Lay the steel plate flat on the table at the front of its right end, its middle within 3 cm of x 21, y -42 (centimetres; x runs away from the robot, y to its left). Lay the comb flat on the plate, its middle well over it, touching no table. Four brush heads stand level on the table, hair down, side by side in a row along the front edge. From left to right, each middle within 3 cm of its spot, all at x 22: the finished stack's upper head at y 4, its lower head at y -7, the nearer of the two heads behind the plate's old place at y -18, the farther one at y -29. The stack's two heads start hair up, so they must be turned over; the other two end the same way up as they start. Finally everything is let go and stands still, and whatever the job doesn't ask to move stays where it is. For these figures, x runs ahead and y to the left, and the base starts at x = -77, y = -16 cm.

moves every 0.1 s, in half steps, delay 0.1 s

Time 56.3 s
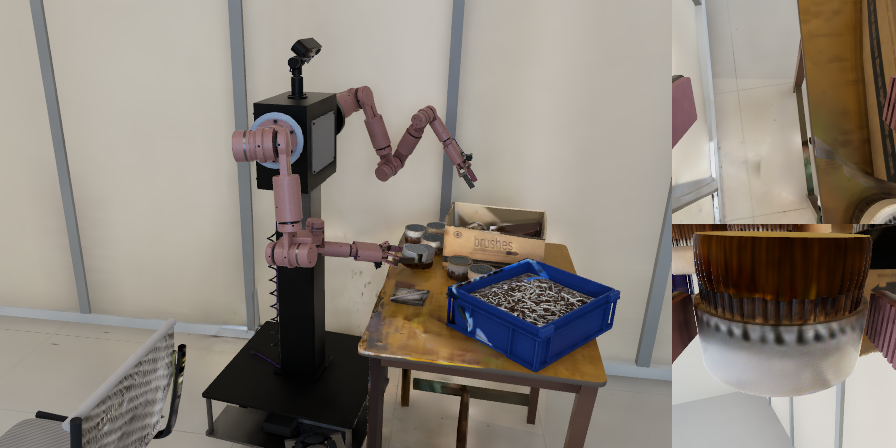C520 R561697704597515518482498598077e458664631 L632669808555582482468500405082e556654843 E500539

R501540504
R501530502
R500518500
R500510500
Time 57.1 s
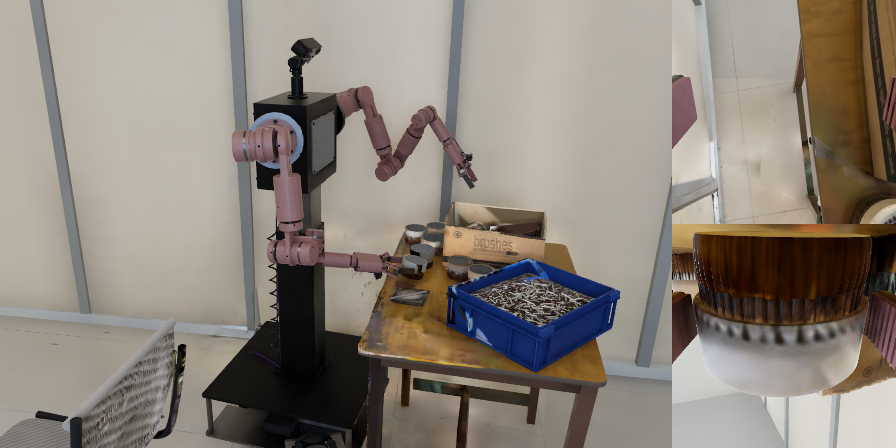C520 R561706705597516518482500598077e458664636 L632669808555582482468500405082e556654843 E500539

R501500502500500500505
hold
hold
hold
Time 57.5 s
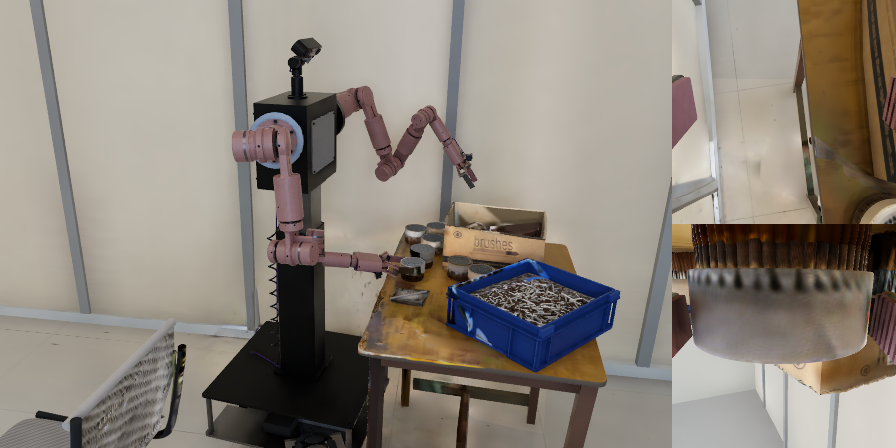C520 R561706705597515518482500598081e458664636 L632669808555582482468500405082e556654843 E500539

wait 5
R491498499
R484496497
R466486492503502501500
R448478488505504503500
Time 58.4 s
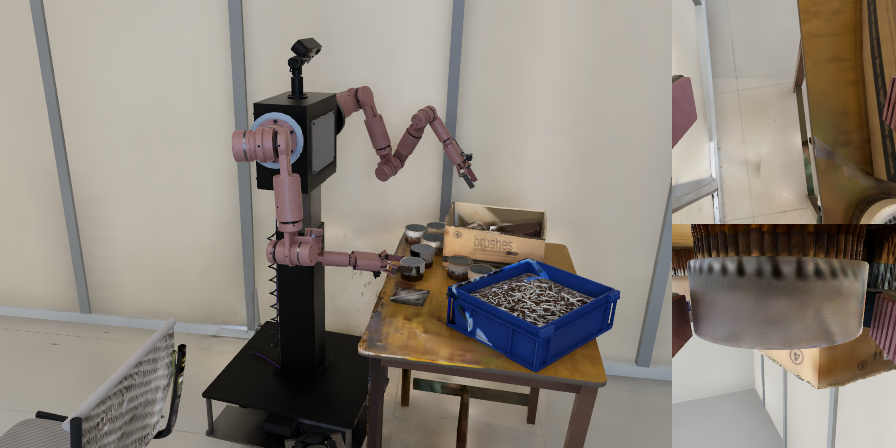C520 R559704705597515518482500598081e457664634 L632669808555582482468500405082e556654843 E500539

R453474484520506510500
R464470480532510515500
R484468478542514520500
R502474480550516526500
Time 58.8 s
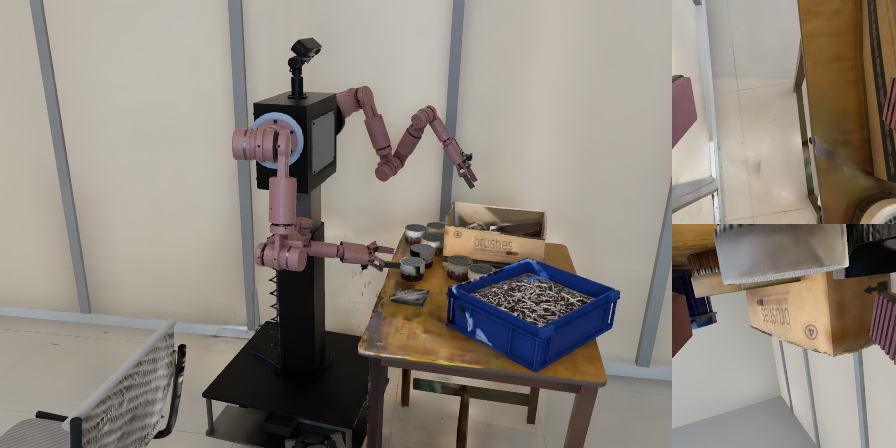C520 R550698702597521516488480597081e450664629 L632669808555582482468500405082e556654843 E500539

R508472479555518526500
R510472478555518526500
R510472478552518525500
R510474478552520525500
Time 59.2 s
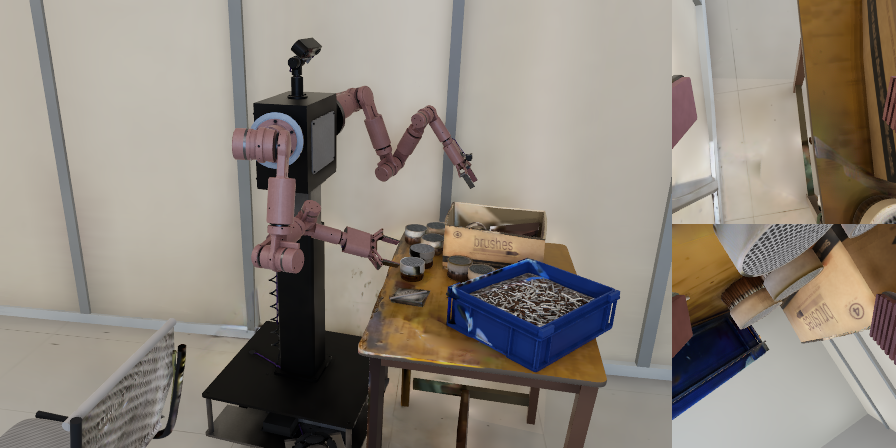C520 R551692697593535514509442581081e450663625 L632669808555582482468500405082e556654843 E500539

R510482478550524526500
R512492477549528526500
R512500477547532529500
R512506477543534530500
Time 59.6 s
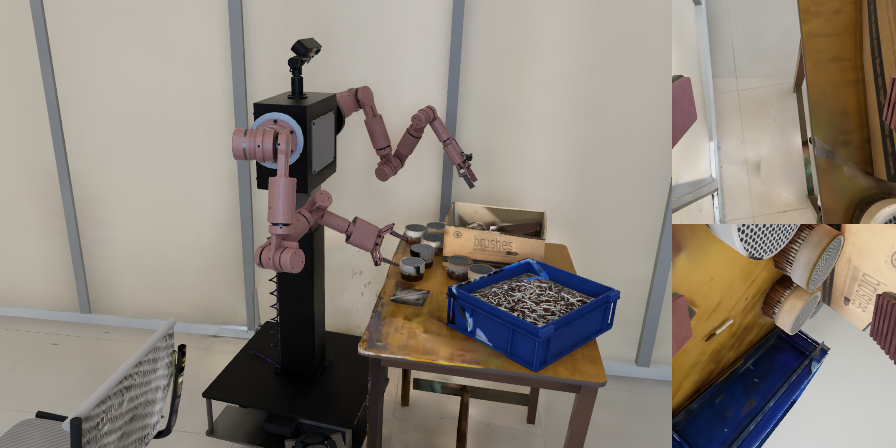C520 R553690692586549512538422549081e452663625 L632669808555582482468500405082e556654843 E500539

R512506479543534528500e507510542
R512506479543536528500e509508541
R510510478543536530500
R512506479543534528500
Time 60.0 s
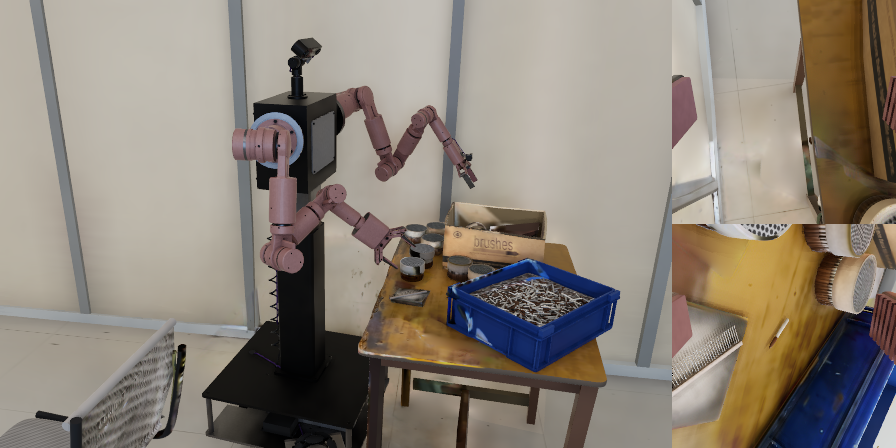C520 R555692686576565509564424508081e455665632 L632669808555582482468500405082e556654843 E500539

R512506477543536528500
R513506477543536530500
R512508477543534530500
R513508477543536528500
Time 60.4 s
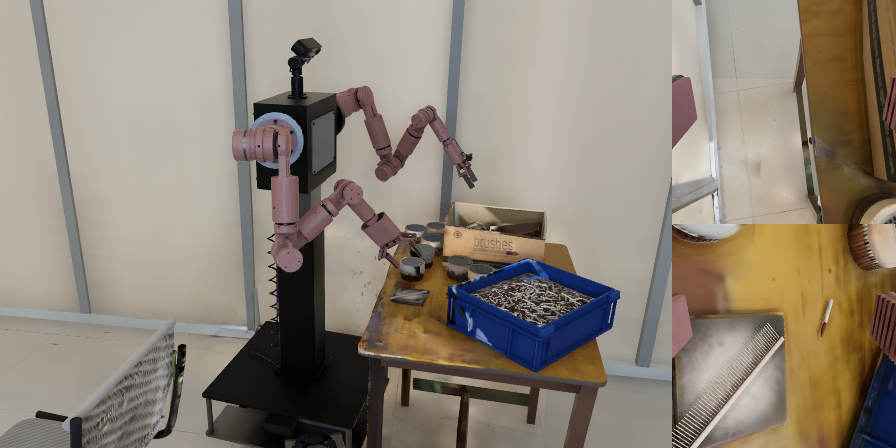C520 R557694682562577514576445466081e461665638 L632669808555582482468500405082e556654843 E500539

R512508477543536530500
R512508479542534531500
R512506479538532527500
R511504482535530524500
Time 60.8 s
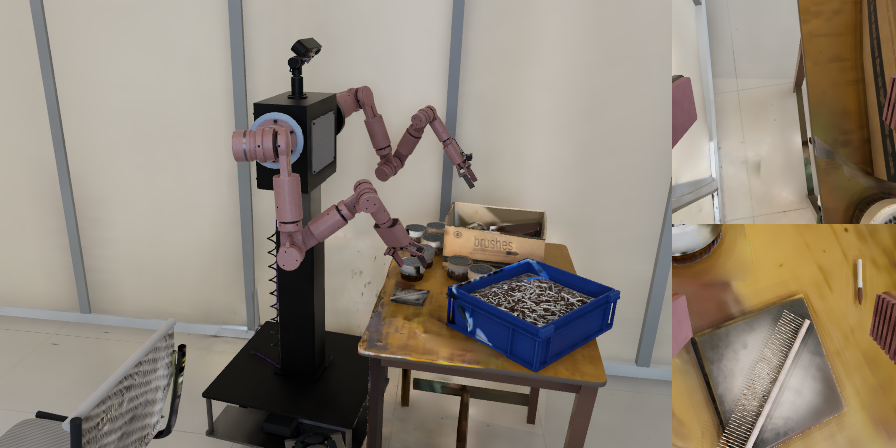C520 R560696677548584526572479434081e468664643 L632669808555582482468500405082e556654843 E500539

R506504487525520517500
R504502492516512510500
R503502497508506504500
hold
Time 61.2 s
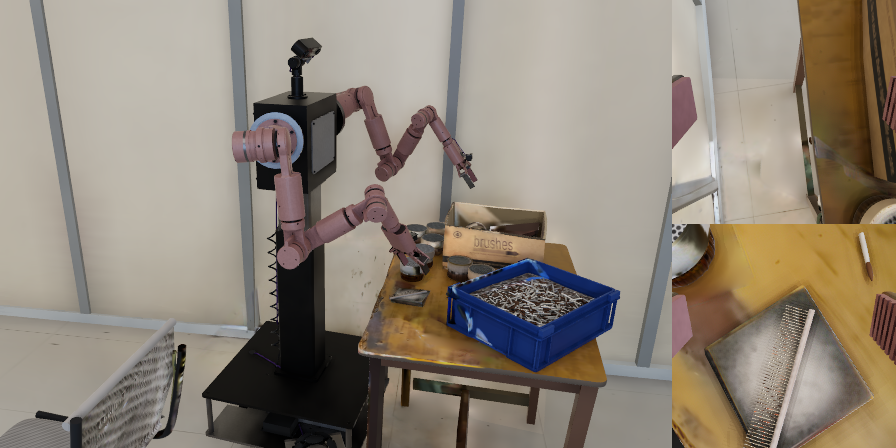C520 R561697675543584534563499422081e472664645 L632669808555582482468500405082e556654843 E500539

hold
hold
R506510506500500500476
R516520511498500501476
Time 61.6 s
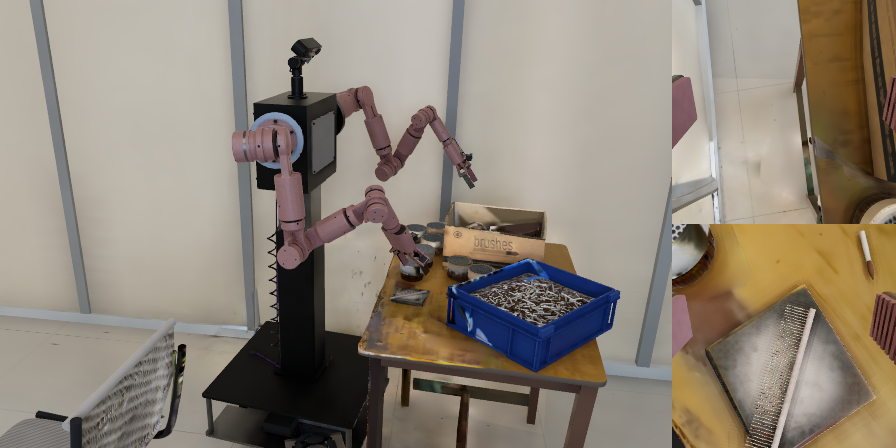C520 R561697675543584534563500422078e472663646 L632669808555582482468500405082e556654843 E500539

R528538520498502501483
R539552529
R529548524
R518544517
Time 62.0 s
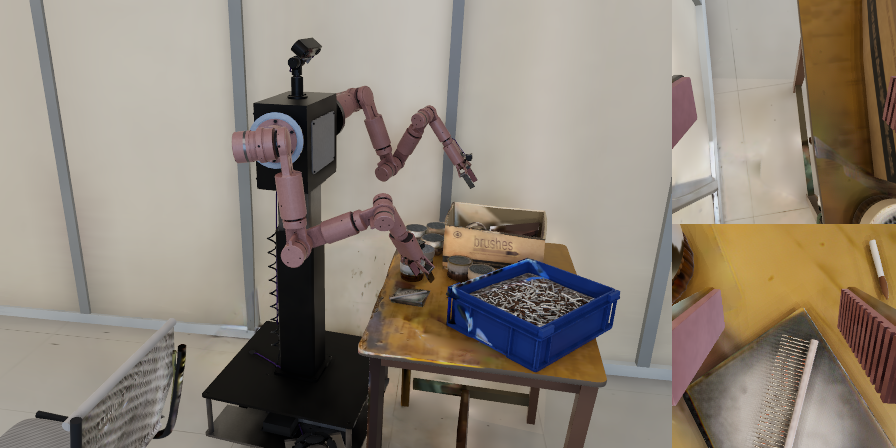C520 R567705679543584533561499421056e473663649 L632669808555582482468500405082e556654843 E500539

R509540508
R501534502
R498524501
R498516501
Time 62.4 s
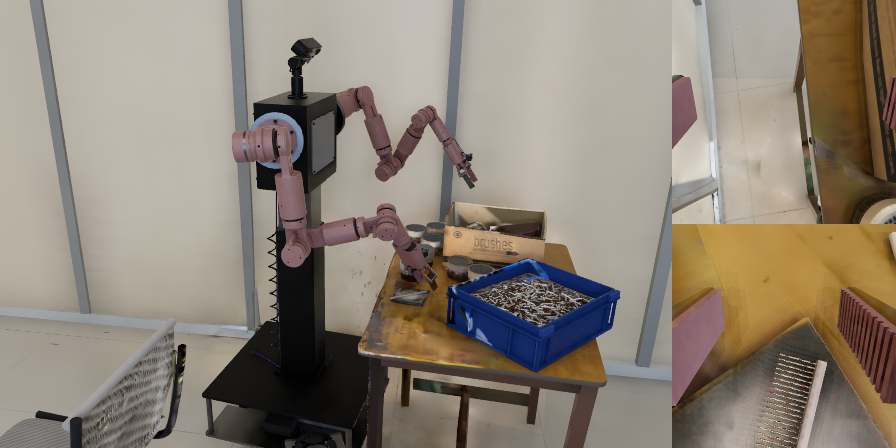C520 R570713680543584533562499421056e472663650 L632669808555582482468500405082e556654843 E500539

R500508500
hold
R495502497500498500500
R490502495500496500500
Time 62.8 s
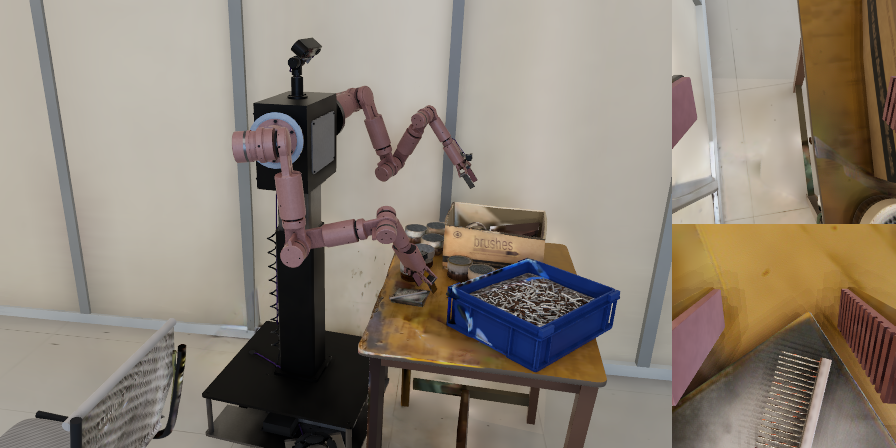C520 R570715681543584533562499421056e471663649 L632669808555582482468500405082e556654843 E500539

R483500487500490500500
R477500480500486500500
R471502468498486501500
R467502462498486501500
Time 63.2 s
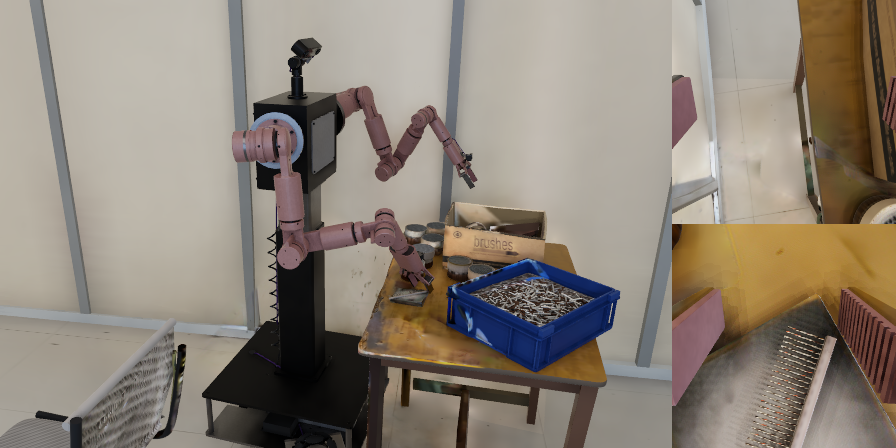C520 R566714678540584537569499427056e470664645 L632669808555582482468500405082e556654843 E500539

R465502457500488500500
R462502449500488500500
R463502445500488500500
R464502442498488501500
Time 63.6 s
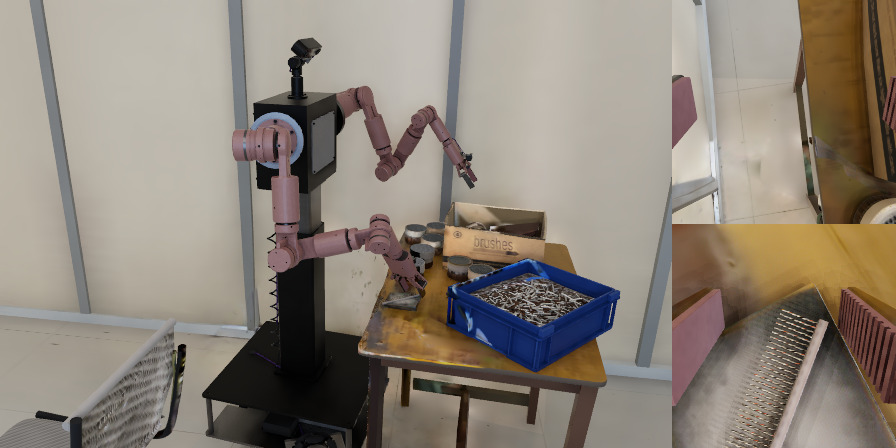C520 R558714669536583542576500435056e466665635 L632669808555582482468500405082e556654843 E500539

R466504442498492501500
R469504443500494500500
R469502443498492501500
R471502444498494501500
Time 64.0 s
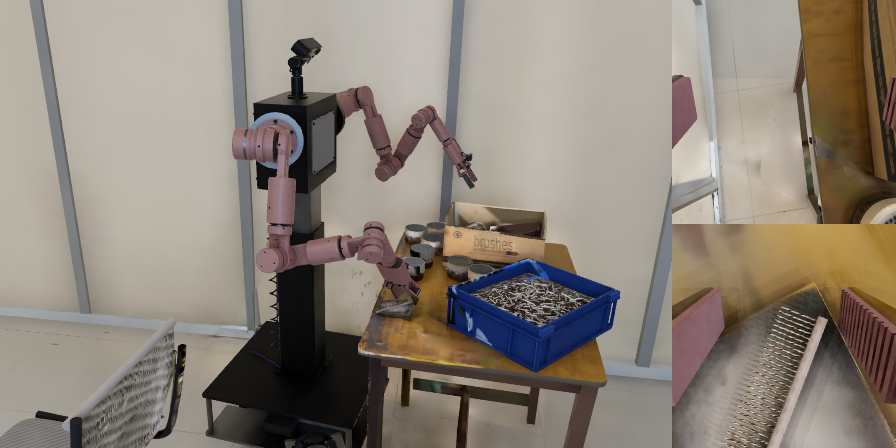C520 R551714658533584544580499440057e461665626 L632669808555582482468500405082e556654843 E500539

R471502442500496500500
R470502440500494500500
R472502440
R471504438498496501500
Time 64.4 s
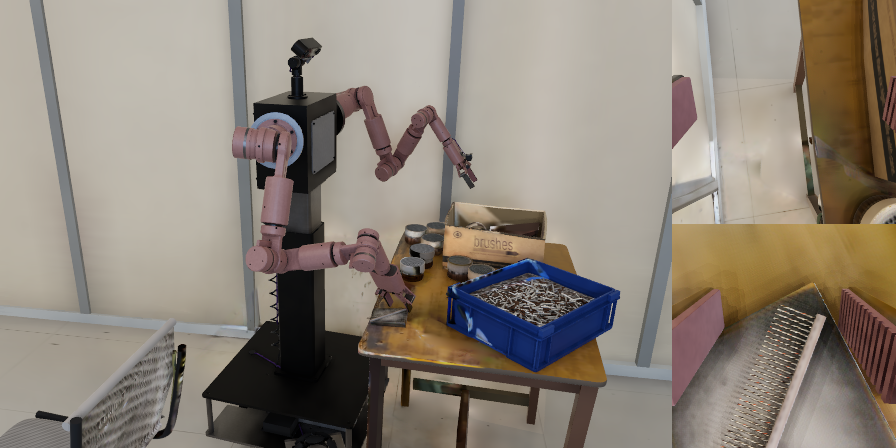C520 R545714645532583545582499443057e457663617 L632669808555582482468500405082e556654843 E500539

R476502445
R481502454
R486502471
R493502483e494492481
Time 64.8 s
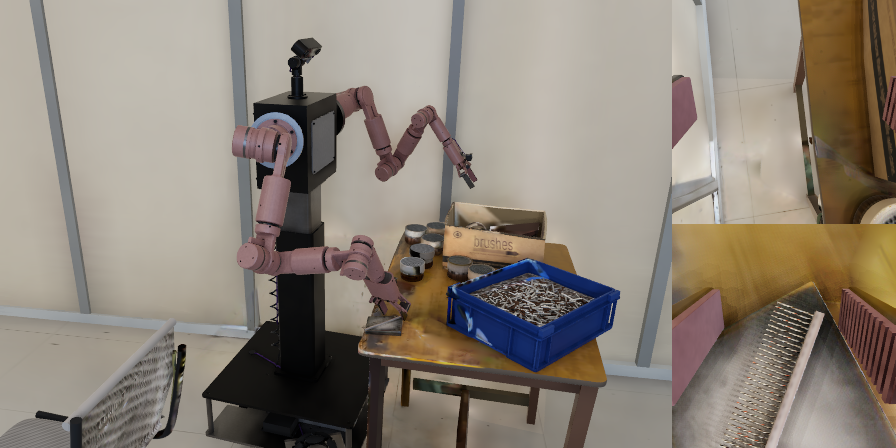C520 R540714635531584545583499445057e454662611 L632669808555582482468500405082e556654843 E500539

R496502493e498494486
hold
hold
hold
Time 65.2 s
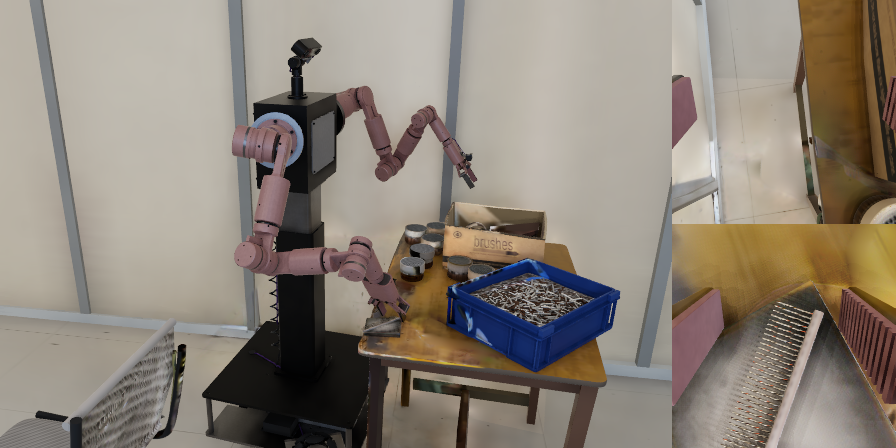C520 R539714633531584545583499445057e453661609 L632669808555582482468500405082e556654843 E500539

R503498503500498500500
R504494505
R506476506
R509462510502498499500
R521456525503502497525
R529452539503510497525
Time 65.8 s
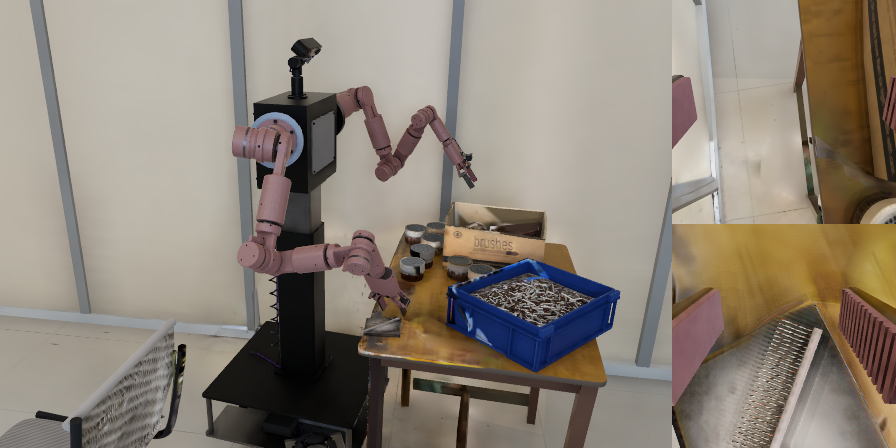C520 R540709635530584546584500445061e456661609 L632669808555582482468500405082e556654843 E500539

R544462565504516494517
R558474586506520492500
R563480597508522491500
R564484601508524491500
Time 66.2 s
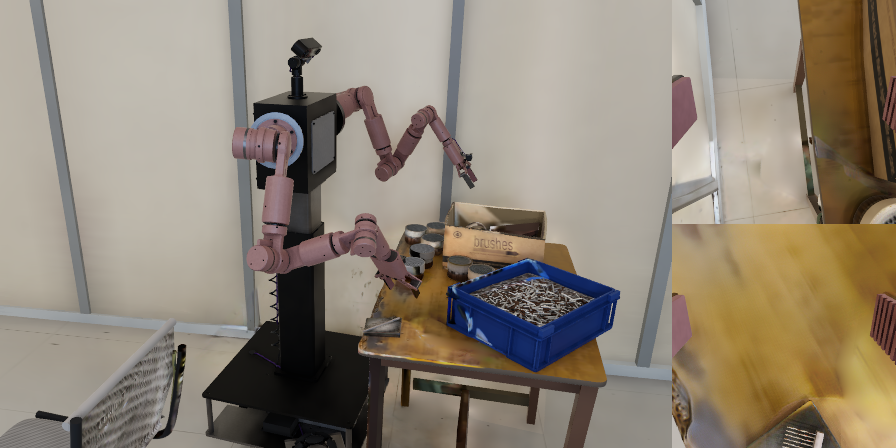C520 R551702649540581544575498434081e460663619 L632669808555582482468500405082e556654843 E500539

R565484603508524491500
R566484605508524491500
R567484602507524489500
R566482605509524489500
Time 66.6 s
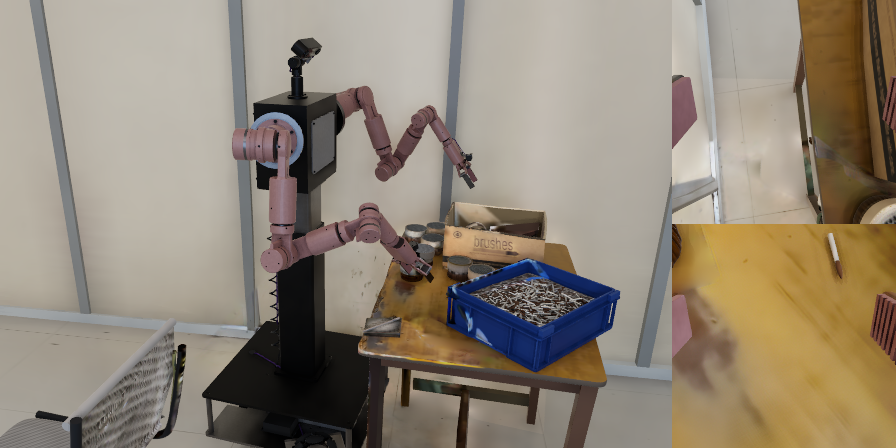C520 R565699671553576538561497421081e463666639 L632669808555582482468500405082e556654843 E500539

R563484604510524491500
R564484605510524492500e509478598
R557486597508522493500e511474585
R551486586506520492500
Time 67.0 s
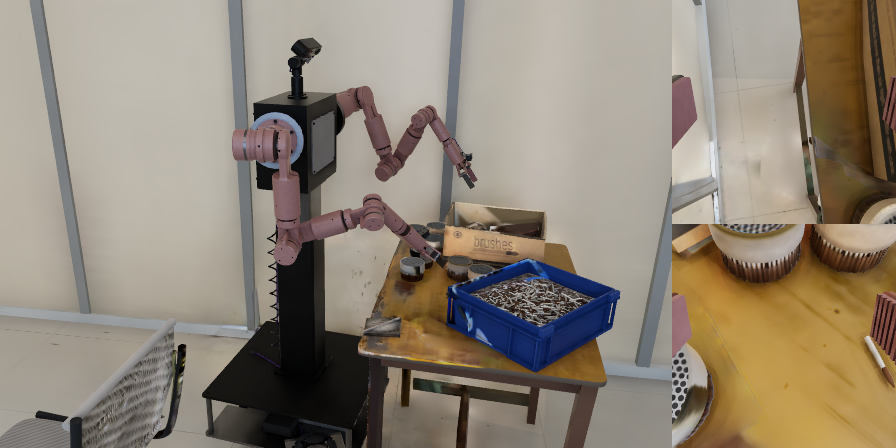C520 R580696692565569531544498410081e465663660 L632669808555582482468500405082e556654843 E500539

R532490561505512496500
R519492538504506499500
R511496515e506498498
R502500506e504504486
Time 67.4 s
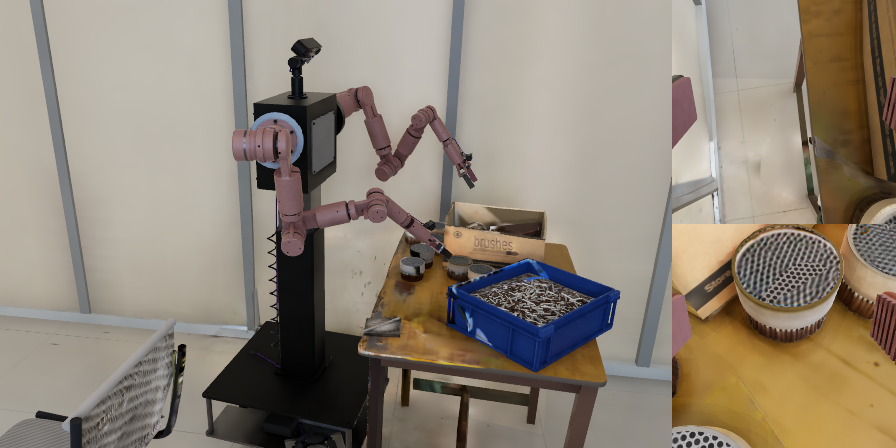C520 R587694703570566527536499407081e466658671 L632669808555582482468500405082e556654843 E500539

hold
hold
hold
R504510501
R509520501
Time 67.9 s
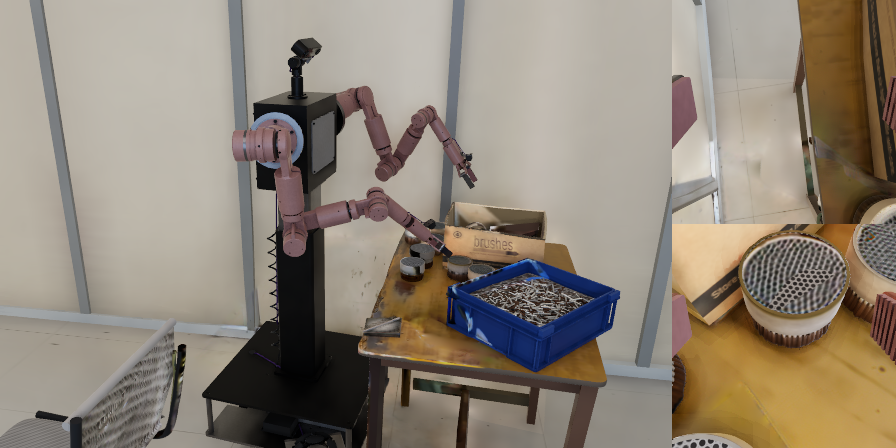C520 R587694704570566527536500407081e467659670 L632669808555582482468500405082e556654843 E500539

R516540499500502500500
R525556498
R526550502e519504475
R524540503500502500500e522502478
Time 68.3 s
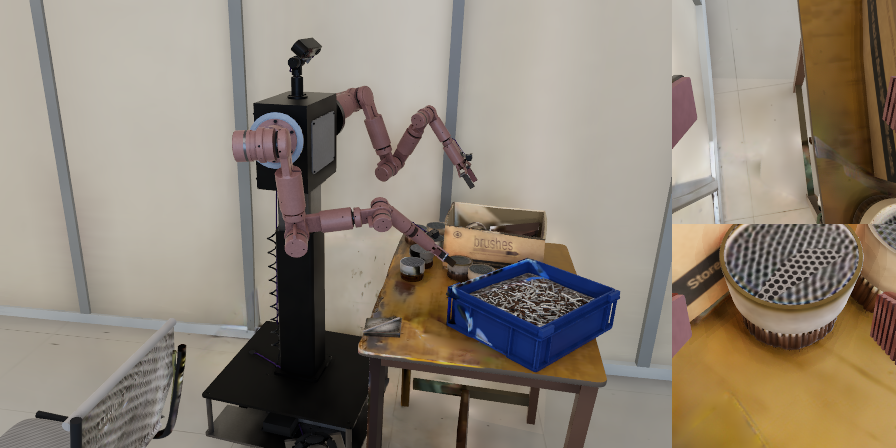C520 R591703704571566527535500406081e469659669 L632669808555582482468500405082e556654843 E500539

R525522505
R521510508
R516504505
R509502503
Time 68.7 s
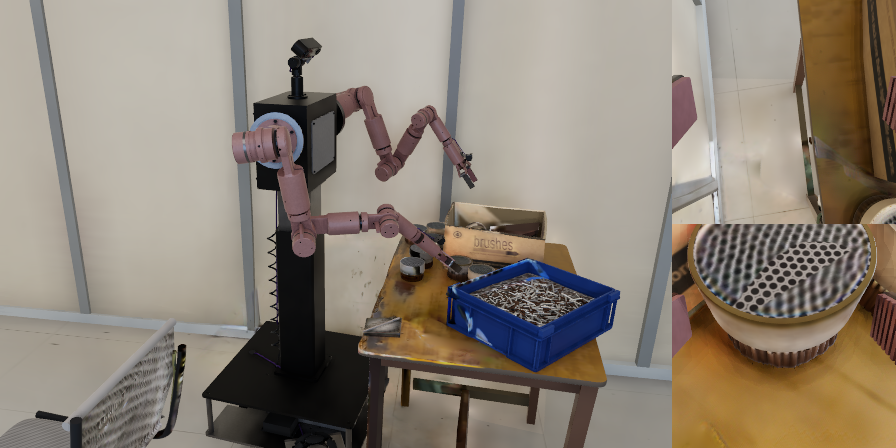C520 R596708705571566526535499406081e473658666 L632669808555582482468500405082e556654843 E500539

R505500503500500500460
R501500502500500500460
R500500500500500500460
R500502500500500500460
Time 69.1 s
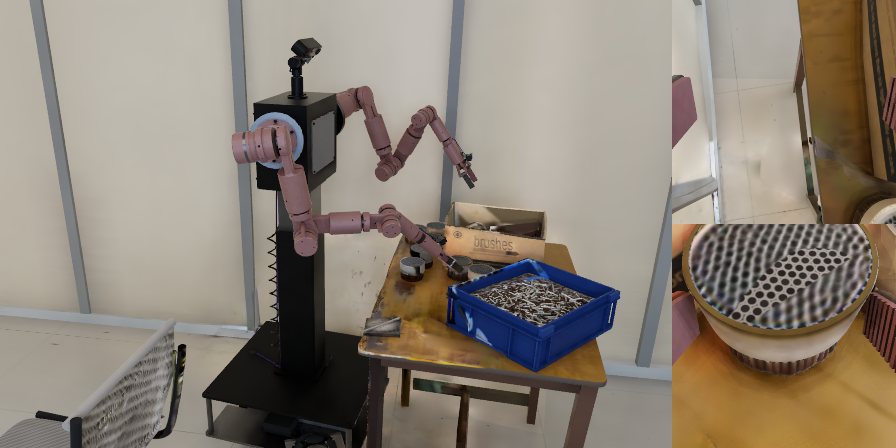C520 R597708705571566526535499406076e474658666 L632669808555582482468500405082e556654843 E500539

R500500500500500500460
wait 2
R497494499
R496488499
R488468495
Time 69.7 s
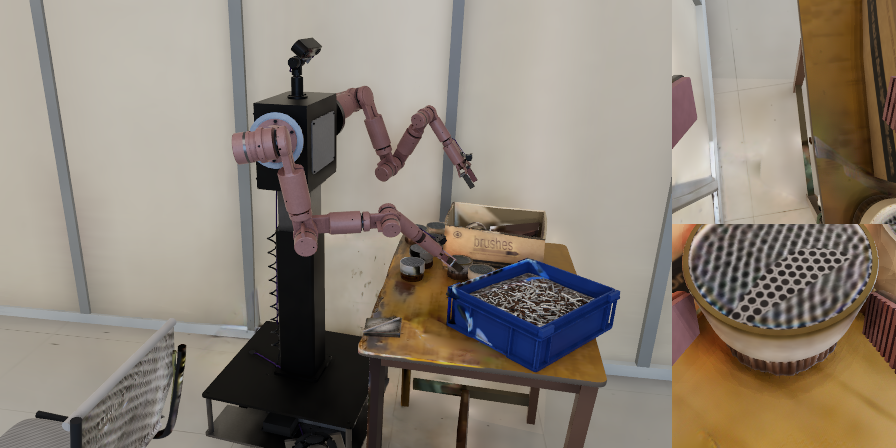C520 R597707705571566526535499406076e474658666 L632669808555582482468500405082e556654843 E500539

R480452492e489506493
R483460493e492506490
R488468495
R493484498
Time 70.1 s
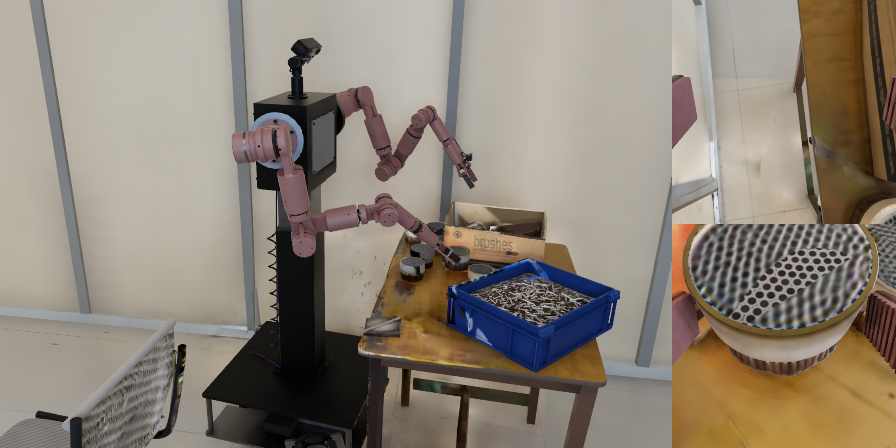C520 R594698704571565526535500406076e473659666 L632669808555582482468500405082e556654843 E500539

hold
hold
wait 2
R494492487500496500490
R486484475500492500490
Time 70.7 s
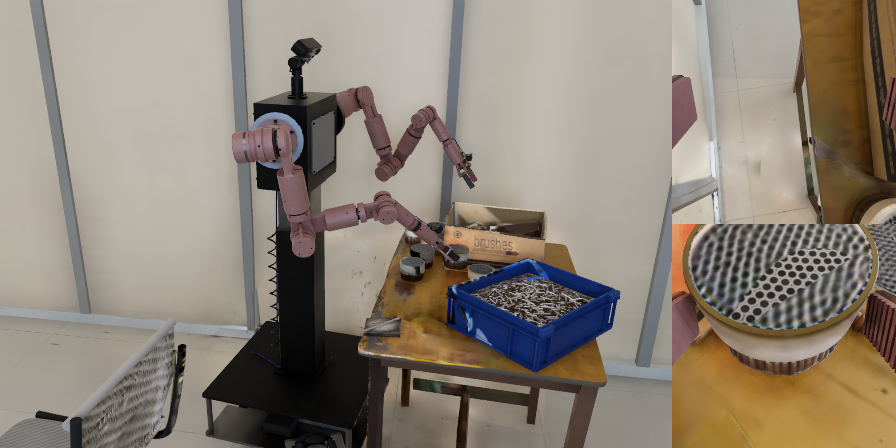C520 R593696704571565527535500406076e472659664 L632669808555582482468500405082e556654843 E500539

R467470452500482500490
R449456433500476500490
R428466422499470498490
R413482419497462499490
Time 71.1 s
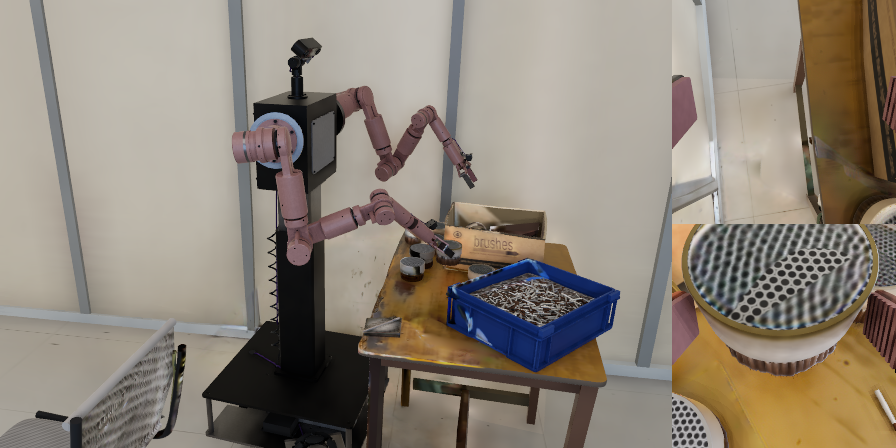C520 R583689694566565538550501413076e470663650 L632669808555582482468500405082e556654843 E500539

R405506428497464499490
R404522439497468499490
R414548454499478503490
R427566469499488503490
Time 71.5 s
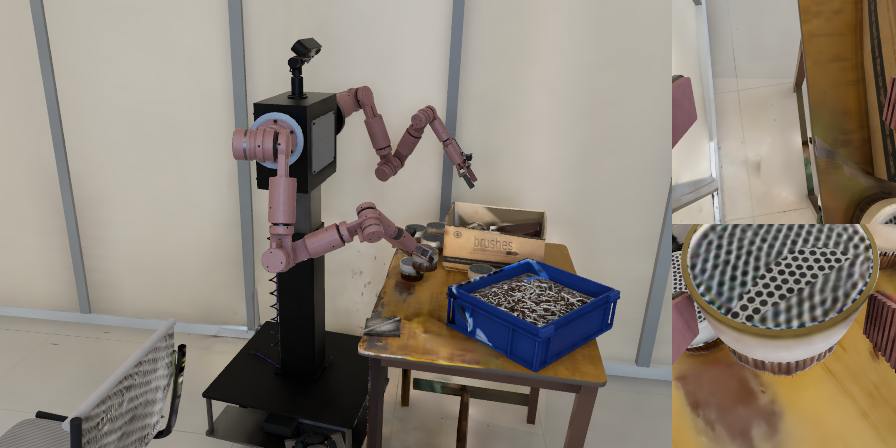C520 R563691680554565553570500429076e460665627 L632669808555582482468500405082e556654843 E500539

R446566482
R459564490
R475548495
R487532500
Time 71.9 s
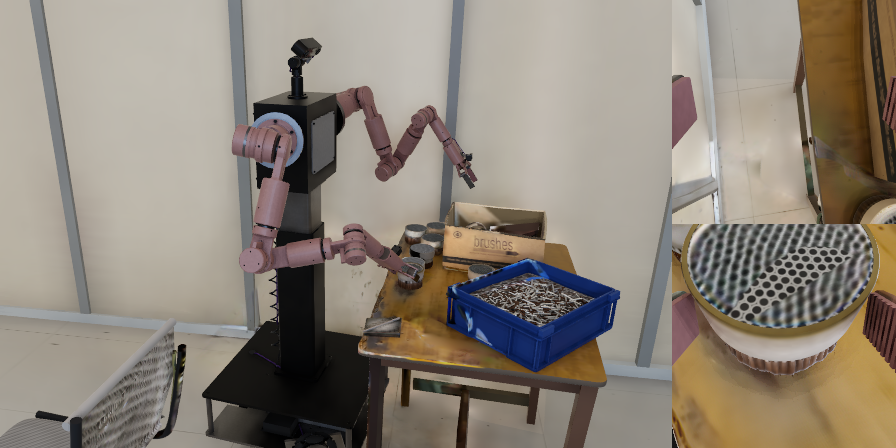C520 R553704676552566555573500432076e447665623 L632669808555582482468500405082e556654843 E500539

R496518501
R500510500
R500504500
hold
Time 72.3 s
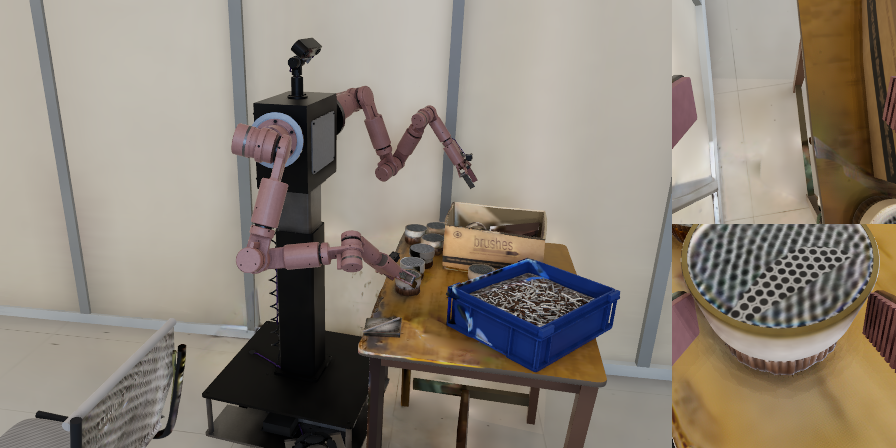C520 R552708676552566555573500432076e445665623 L632669808555582482468500405082e556654843 E500539

R500500500500500500514
R500500500500500500507
R500500500499500498506
hold
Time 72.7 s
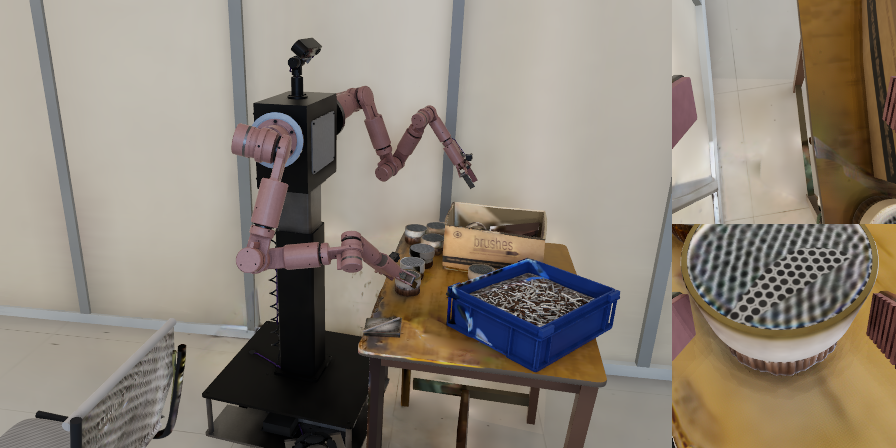C520 R552708676552566555573499431080e445665623 L632669808555582482468500405082e556654843 E500539

hold
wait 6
R496498495
R491496490
R482474483
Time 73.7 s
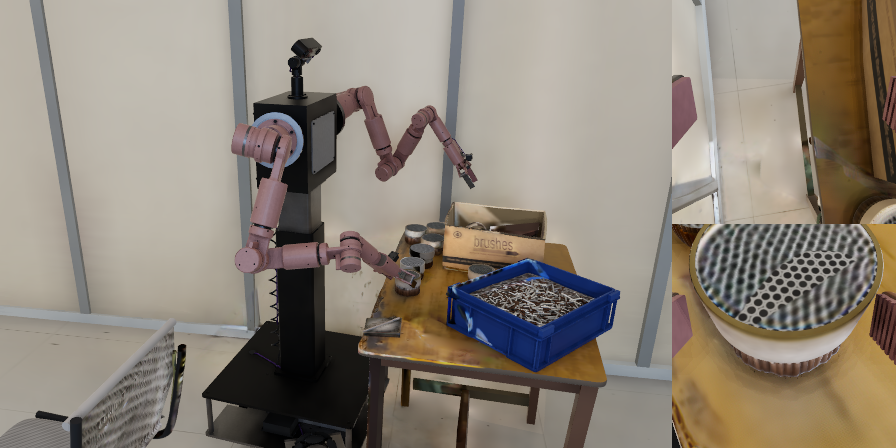C520 R551707676552565555573500432081e444665624 L632669808555582482468500405082e556654843 E500539

R475454475501502502500
R496442480501504502500
R517434488500504500500
R558454502499508498500
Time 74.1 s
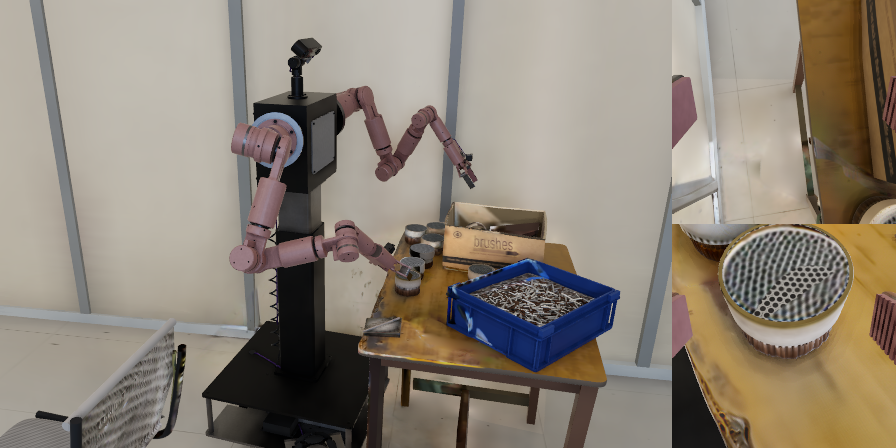C520 R548697672552566554572501430081e445664620 L632669808555582482468500405082e556654843 E500539

R592476516499514498500
R609490525499516498500
R622496531499516498500
R621500534502516499500
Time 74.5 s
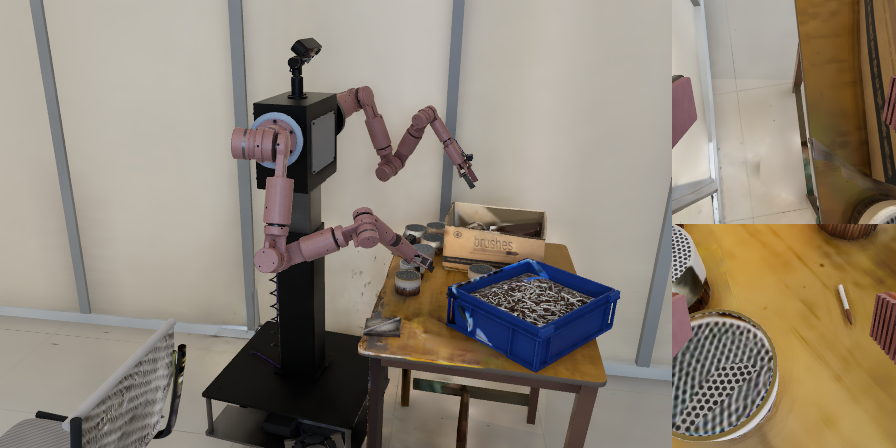C520 R568693674558566547564499423081e460664626 L632669807555582482468500405082e557654842 E500539

R623498535502516499500
R611500531500514500500
R601500530502514499500
R570500521502510499500
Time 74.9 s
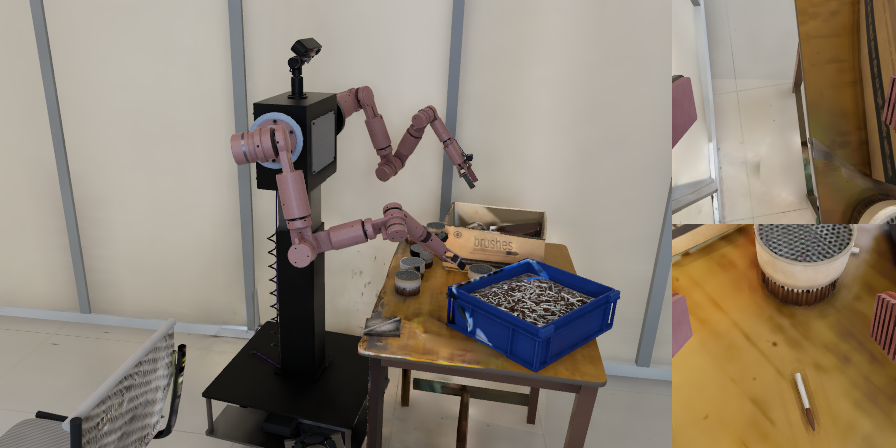C520 R593694680564566540553499416081e478661638 L632669807555582482468500405082e557654842 E500539

R540498514500504500500
R519498506
hold
hold
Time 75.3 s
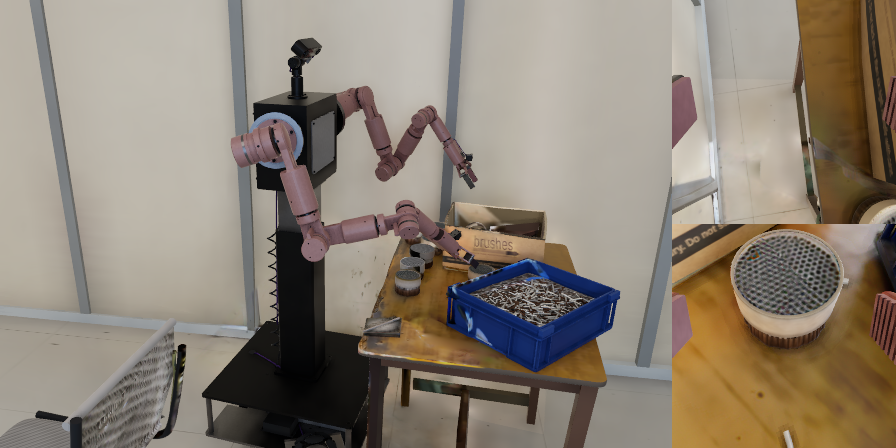C520 R602693682565566538551499414081e485658643 L632669808555582482468500405082e557654842 E500539

hold
R504512501
R509522503
R515540508
R522556510
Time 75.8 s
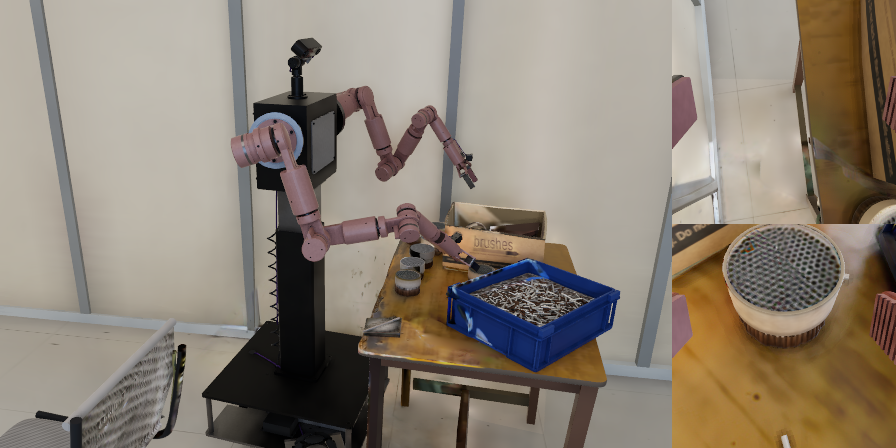C520 R603696682565566537550499414081e485657643 L632669808555582482468500405082e557654842 E500539

R523550511
R523540511
R521522512
R519510513
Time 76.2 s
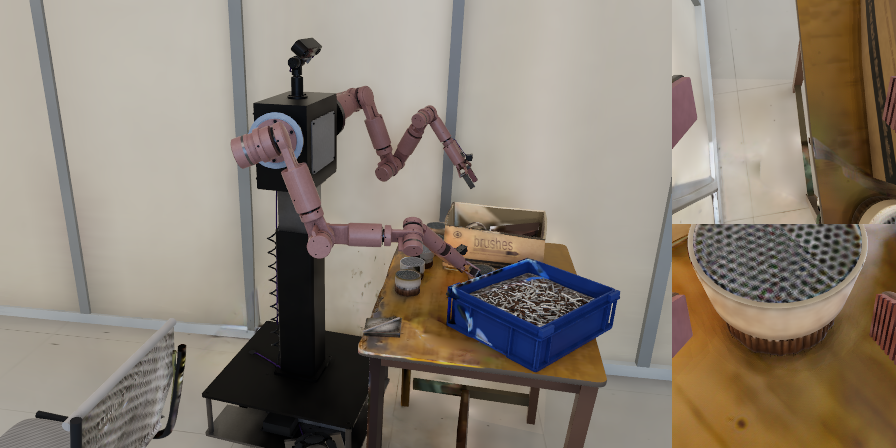C520 R608707685565566537550499414081e488655646 L632669808555582482468500405082e557654842 E500539

R516504510
R508504506
R505500503500502500460
R501500502500502500460
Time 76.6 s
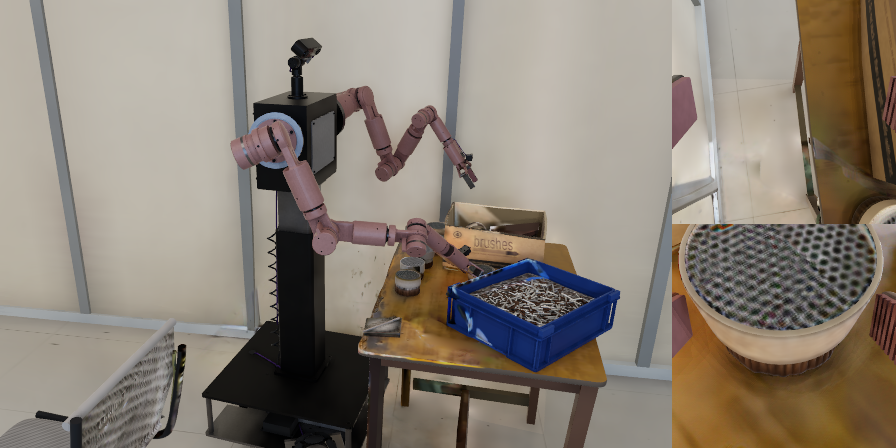C520 R611708687565566538550499414081e491654647 L632669808555582482468500405082e557654842 E500539

R500500500502500499460
R500500500502500499460
R500500500500500500460
hold
